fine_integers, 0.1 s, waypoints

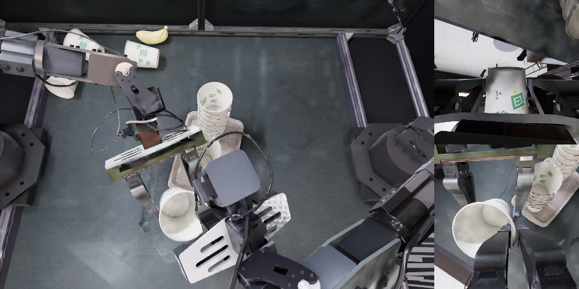R -148 -2 260, 57 44 -70, 50 -86 -14, 3. L -139 40 220, -69 -28 -67, 42 -91 -5, 56. Camera -244 0 711, 40 -5 -92, -2 -100 5
-14751,-160,26045,-25577,-6093,-10106,254,-13903,3967,21972,26836,6227,-12100,5592

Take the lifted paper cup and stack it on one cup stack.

-14269,-111,25870,-25719,-6204,-10286,0,-13895,3893,21939,26821,6261,-12095,6340
